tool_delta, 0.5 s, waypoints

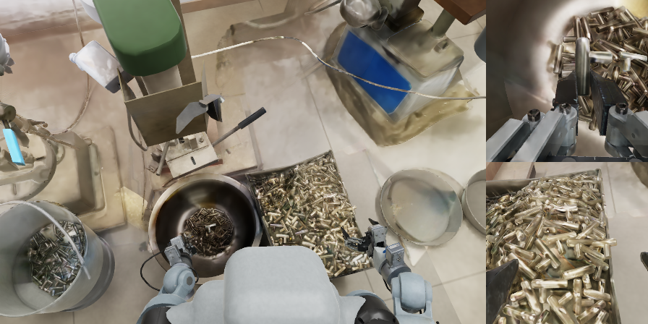R 372 1162 316, -24 58 78, 96 1 28, 101. L -231 1417 306, -8 80 59, 91 -18 36, 12. Camera 1542, 0 91 42, 100 0 0

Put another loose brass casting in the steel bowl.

L473530553499497502488
